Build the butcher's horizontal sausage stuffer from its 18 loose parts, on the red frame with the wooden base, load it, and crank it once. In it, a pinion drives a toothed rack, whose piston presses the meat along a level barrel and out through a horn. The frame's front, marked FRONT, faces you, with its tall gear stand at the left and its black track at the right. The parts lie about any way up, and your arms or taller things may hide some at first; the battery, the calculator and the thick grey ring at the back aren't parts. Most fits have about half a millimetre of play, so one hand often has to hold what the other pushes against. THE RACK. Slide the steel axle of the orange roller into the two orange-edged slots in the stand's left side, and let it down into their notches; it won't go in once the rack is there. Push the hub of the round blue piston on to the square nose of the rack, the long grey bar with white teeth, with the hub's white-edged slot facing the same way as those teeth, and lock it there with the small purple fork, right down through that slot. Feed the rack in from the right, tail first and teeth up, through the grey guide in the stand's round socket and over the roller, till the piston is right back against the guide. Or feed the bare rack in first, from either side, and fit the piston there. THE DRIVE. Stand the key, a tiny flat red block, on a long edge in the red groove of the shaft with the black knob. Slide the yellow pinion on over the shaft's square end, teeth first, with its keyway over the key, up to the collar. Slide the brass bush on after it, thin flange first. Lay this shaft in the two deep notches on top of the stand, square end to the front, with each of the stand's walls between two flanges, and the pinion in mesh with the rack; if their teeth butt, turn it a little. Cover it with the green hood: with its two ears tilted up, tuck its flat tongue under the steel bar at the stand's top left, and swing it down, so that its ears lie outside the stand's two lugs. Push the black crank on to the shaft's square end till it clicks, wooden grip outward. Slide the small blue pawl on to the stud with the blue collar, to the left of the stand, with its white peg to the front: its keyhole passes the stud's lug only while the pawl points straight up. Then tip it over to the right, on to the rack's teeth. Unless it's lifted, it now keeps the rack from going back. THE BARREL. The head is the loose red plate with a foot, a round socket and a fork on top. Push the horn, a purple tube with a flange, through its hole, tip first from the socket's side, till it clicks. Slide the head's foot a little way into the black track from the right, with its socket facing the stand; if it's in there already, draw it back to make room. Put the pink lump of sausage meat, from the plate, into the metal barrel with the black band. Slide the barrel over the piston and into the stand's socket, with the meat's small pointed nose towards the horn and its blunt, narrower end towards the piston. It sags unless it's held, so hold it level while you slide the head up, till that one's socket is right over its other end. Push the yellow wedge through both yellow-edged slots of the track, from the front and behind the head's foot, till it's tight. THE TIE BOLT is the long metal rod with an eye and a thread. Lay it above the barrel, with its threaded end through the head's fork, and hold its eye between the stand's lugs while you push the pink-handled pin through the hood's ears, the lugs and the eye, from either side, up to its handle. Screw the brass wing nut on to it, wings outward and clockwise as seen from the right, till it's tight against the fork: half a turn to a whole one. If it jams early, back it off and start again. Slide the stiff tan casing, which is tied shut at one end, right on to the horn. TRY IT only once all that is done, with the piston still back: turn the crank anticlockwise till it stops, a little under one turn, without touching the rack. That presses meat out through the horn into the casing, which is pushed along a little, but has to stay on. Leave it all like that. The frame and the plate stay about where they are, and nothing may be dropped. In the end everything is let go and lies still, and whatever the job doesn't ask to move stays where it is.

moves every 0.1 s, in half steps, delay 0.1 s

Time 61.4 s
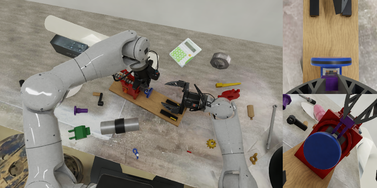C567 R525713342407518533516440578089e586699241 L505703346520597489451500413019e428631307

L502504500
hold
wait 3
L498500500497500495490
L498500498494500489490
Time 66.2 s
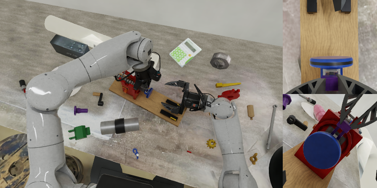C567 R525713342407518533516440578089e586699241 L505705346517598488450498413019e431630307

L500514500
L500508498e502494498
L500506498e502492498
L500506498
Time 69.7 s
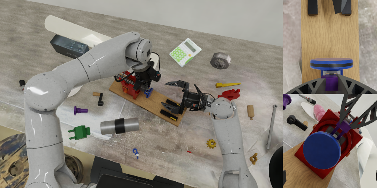C567 R525713342407518533516440578089e586699241 L505705346519598489450500413019e430629307

L498516500
L498510500
L498508500
L498508498
L498508498
L498508498
L498508498
L498508498
L498508498
L498508498
L498506498
L498506498
L498508498
L500500500
L502492500
L502492500500500502490
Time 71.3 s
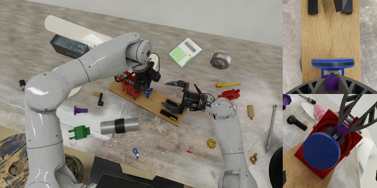C567 R525713342407518533516440578089e586699241 L505706346519598489450500413019e430629307

L503492497501500506490
L502494500
L502494502
L500494502
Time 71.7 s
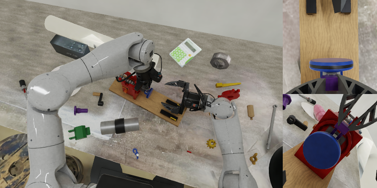C567 R525713342407518533516440578089e586699241 L506706345516598489450499413019e432629307

L500494502
L500494502
L500494502
L500496500
L500496500
L502496500
L500496502
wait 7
L500500500499500496490
L498500498496502493490
L498502498496500493490
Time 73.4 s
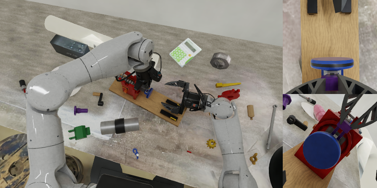C567 R525713342407518533516440578089e586699241 L506705346518598489450499414019e431629307

L500504498
L500512498
L500520500
L500516498
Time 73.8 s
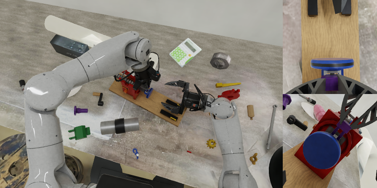C567 R525713342407518533516440578089e586699241 L505705346520597488450500414019e430629307

L500508498e506496499
L500504500
hold
hold
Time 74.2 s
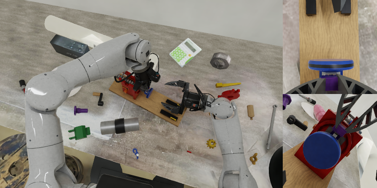C567 R525713342407518533516440578089e586699241 L505707345520597487450499414019e430629307

hold
L500508500500500502490
L498512500
L498518500499500504490
L498522500
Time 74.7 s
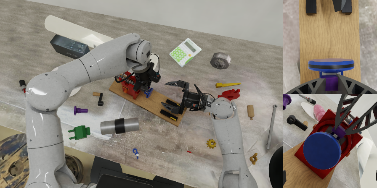C567 R525713342407518533516440578089e586699241 L505708346519597488450499414019e431629307

L498522500
L498520500499500504490
L498514498e510498500
L498508498
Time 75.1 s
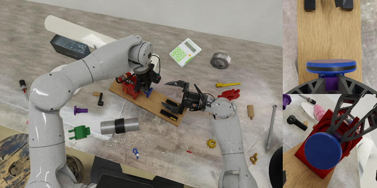C567 R525713342407518533516440578089e586699241 L505711346517598487450497414019e433631307

hold
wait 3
L502502500
hold
hold
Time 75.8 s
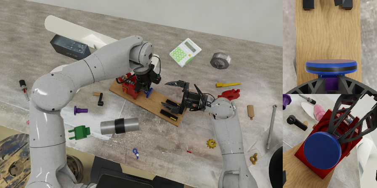C567 R525713342407518533516440578089e586699241 L505712346516598487450497414019e433630307

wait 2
L500496500
L500492500
L500492500
L500494502
L500496500
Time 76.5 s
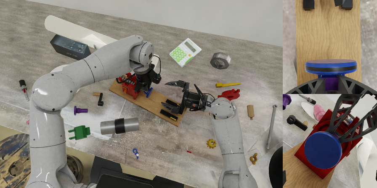C567 R525713342407518533516440578089e586699241 L505711346516598487450497414019e434630307

hold
hold
L500496500
L500496500
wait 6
L498500502501500504490
L497500503504502509490
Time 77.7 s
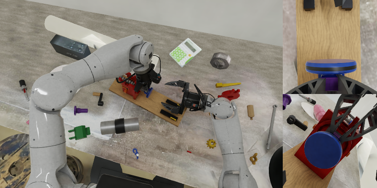C567 R525713342407518533516440578089e586699241 L505711346516598487450497414019e434630307

L495500503506502511490
L495498503505502511490
L497502505504502507490
L499508504
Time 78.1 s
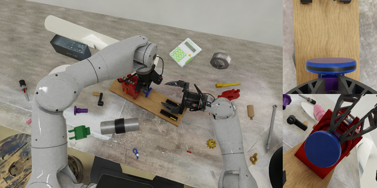C567 R525713342407518533516440578089e586699241 L504711346509599489449495414019e437628307

L498512502
L498516502e508494498
L498514500e507494496
L498508500
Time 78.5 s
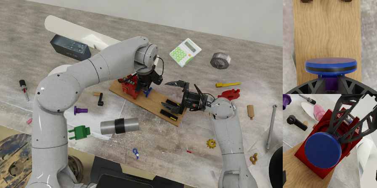C567 R525713342407518533516440578089e586699241 L504712346509599490449496414019e438628306

L498508500
L498508500
L498508500
L498506500
L498506500
L498506500
L498506500
L498506500
L498506500
L498506500
L498506500
R492502500498498500482 L500502500
R484502501496498499482 L500498500
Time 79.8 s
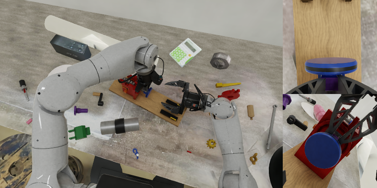C567 R525713342407518533516440578089e586699241 L504712346509599490449496414019e438627306

R478502501494496499467 L500498500500500500517
R475502499494496499476 L500498500500500498517
R476502501493496497466 L498488502500500498513
R475502499493496497477 L498476502
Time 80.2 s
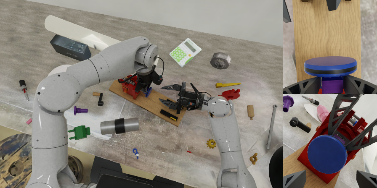C567 R521714343407520530514444582045e585699244 L504712346509599490449496414033e438627306

R475500499495496497469 L497456503e501474487
R473504500493496497480 L494444501e499466486
R462504502491494498481 L472442484
R449506503487492497491 L453448461
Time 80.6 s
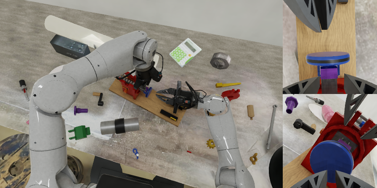C567 R516715343406523526511448585005e583699246 L503704346509599490448496414034e436622304

R447504512491494498500 L445452455
R449500521 L447454456
R454500524 L462466467
R456498522 L475478479
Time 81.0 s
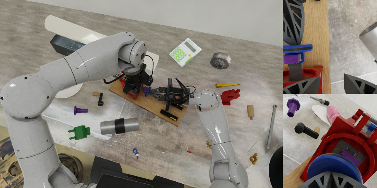C567 R507716345406526522508452587000e579699252 L494696338509599490448496414034e425615299

R469498517e488492521 L488490490
R476498511e493492516 L495496497e504486491
R489500506 Le508486492
R493500504
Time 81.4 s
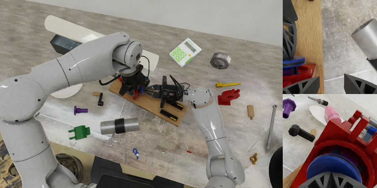C567 R501716348406526522507452587000e576698256 L491693335510599490449496414034e421613297

R490498502
R490496502
R490496502
R492498502
R492498502
R490496502
R490496502
R490498502
R490496502
R490496502
R492498502
R499498496 L484502503502504502500
R507496492 L469506507502506502500
R514498489 L438512516504512501500
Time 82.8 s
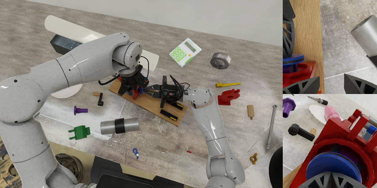C567 R502716348406526522508452587000e577698255 L489693335509599491447497415034e420612296

R520500489 L415518523506518501500
R513500493 L399522524508518500500
R503498497 L393524525508520500500
L391526524509520502505
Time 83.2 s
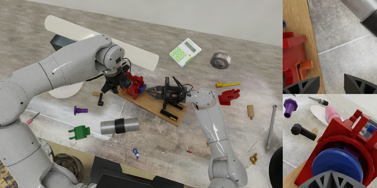C567 R504716347406526523508452587000e578698254 L474697339507600494437500423034e411613293

L391526524509518502505
L390528520508518500505
L392528520510518500500
L392530520511518502500
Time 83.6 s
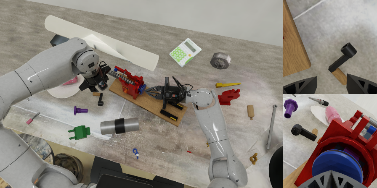C567 R504715347406525522508452587000e578698254 L449703345504600501424504436039e395618287

L394530519509516502500
L393530517509514502500e435554463
L391530518509512502500e436560459
L393532515509510502505
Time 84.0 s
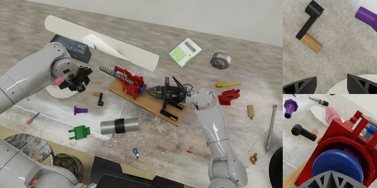C567 R504715347406525522508452587000e578698254 L427709349502600508415506447040e382626280

L389530516509508502505
L391526516509506502500
L389526518509504502500
L391524518507502503500
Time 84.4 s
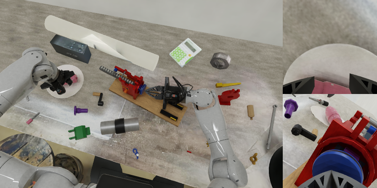C567 R504715346406525522508452587000e578698254 L404715352500599514411506455044e373637272

L389524516507500505500
L387522518507500505500e483548477
L387520516505498503500
L386522515503496503500
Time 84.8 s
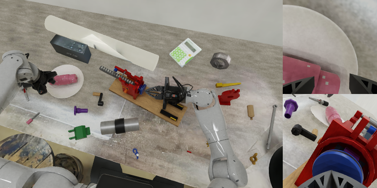C567 R504715346406525522508452587000e578698254 L382719356497598519410505458044e369645267

L385520515503496505500
L383516515504494507500
L383516515502494508500
L391514516502494508500
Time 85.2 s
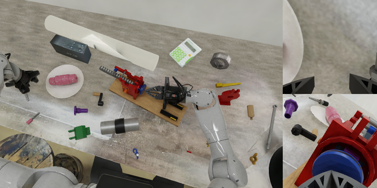C567 R504715346406525522508452587000e578698254 L362722360494597522410504457044e368647266

L394512513500494508500e521480538
L422510507499496506500
L441506503497496507500
L471504500
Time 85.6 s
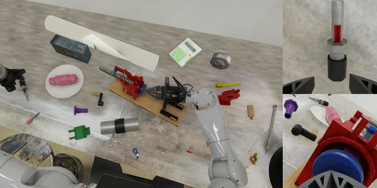C567 R504715346406525522508452587000e578698254 L342724364490597524411502454044e372644273

L485502497
L498502498
hold
L498502498
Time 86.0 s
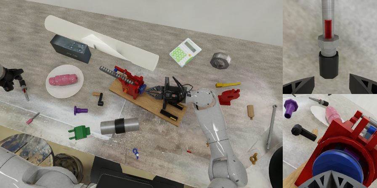C567 R504715346406525522508452587000e578698254 L340724364488597523411500453044e373642275

L496502499
L496502499
L497502497
L497502497
L496502499
L496500499
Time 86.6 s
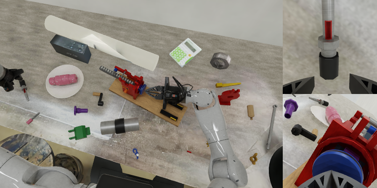C567 R504715346406525522508452587000e578698254 L340724364488597523411500454044e373642275

L496500499
L496502499
hold
L497516503
L497530507
L494554510
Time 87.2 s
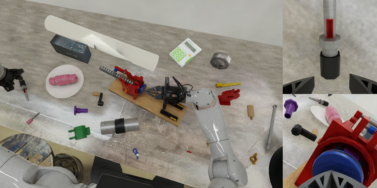C567 R504715346406525522508452587000e578698254 L340726364489597523412501453044e374643277

L493568514
L491564506
L490550502
L492528500498500502460
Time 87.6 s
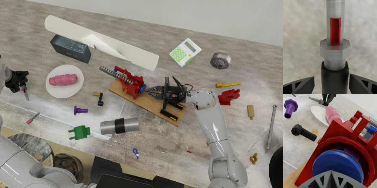C567 R504715346406525522508452587000e578698254 L339736367489597523412501453044e378646283

L495512497498500502460
L498502498500500500471
L498502498500500500476
L498502498500500500476
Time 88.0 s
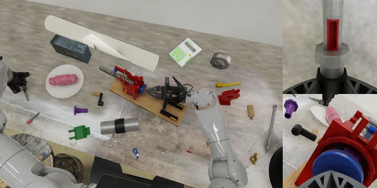C567 R504715346406525522508452587000e578698254 L339739368488597523411500454026e379647285

L496502499500498500476
L496502499
L497502497
L497502497
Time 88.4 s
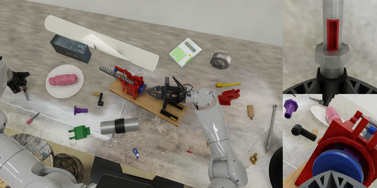C567 R504715346406525522508452587000e578698254 L339739368489597523412501453026e379647285

L497502497
L498502498
hold
L497502497
L497502497
hold
L498502498
L498502498
hold
L498502498
L498486498
L497470497
L502468491502484500490
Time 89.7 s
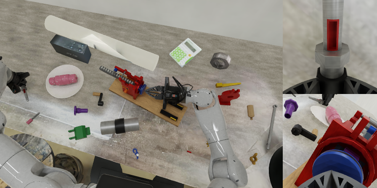C567 R504715346406525522508452587000e578698254 L339738367488597522412500453026e379647285

L506476480502470498490
L513484475501462496490
L512490473503456495490
L515494466503448495490
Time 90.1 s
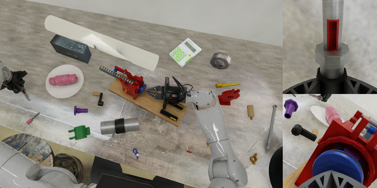C567 R504715346406525522508452587000e578698254 L339734362483597519425500434026e375645278

L514494462501440494490
L515492466503436493490
L512490469503432495490
L512490471503432493490
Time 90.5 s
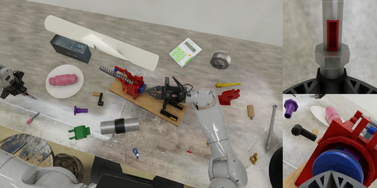C567 R504715346406525522508452587000e578698254 L340733355479597512457502410026e372645273

L511490473503432495490
L509492476501432496490
L511494477499434496490e501510506
L507496476498432498490e504510509
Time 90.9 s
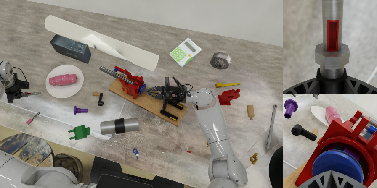C567 R504715346406525522508452587000e578698254 L343731348479598500514504401026e371645273

L510504471498432498490
L510502471496432501490
L516502472494432501490
L518506471493438504490
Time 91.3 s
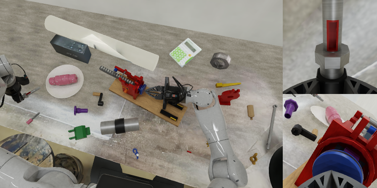C567 R504715346406525522508452587000e578698254 L345732342482598490557502418026e372646275

L520510469493444504490
L514516481495466503490
L506522490497486503490
L502526498
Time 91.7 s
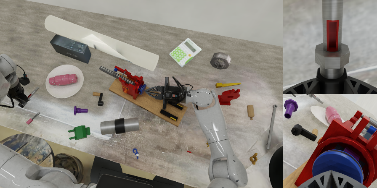C567 R504715346406525522508452587000e578698254 L349734337486597479584500446026e374647278

L498530500
L498518500
L498506498
hold
